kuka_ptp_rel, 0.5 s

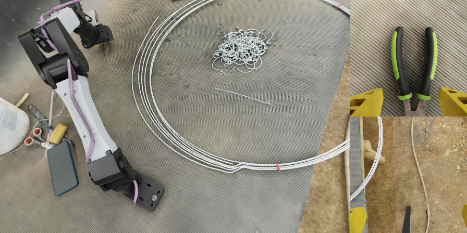R joints -13 77 96 -83 -6 -11, 276 -336 306, 46 0 -89, -1 -100 0, 94. L joints 47 146 125 -38 4 5, 424 731 26, 40 33 -86, 65 -76 1, 55. Camera 53 14 568, 29 40 -87, 47 -85 -24

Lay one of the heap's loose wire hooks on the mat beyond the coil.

L: PTP_REL {A1 -3.05, A2 -11.61, A3 -8.75, A4 -2.17, A5 0.31, A6 0.00}
L: GRIP(50.7)
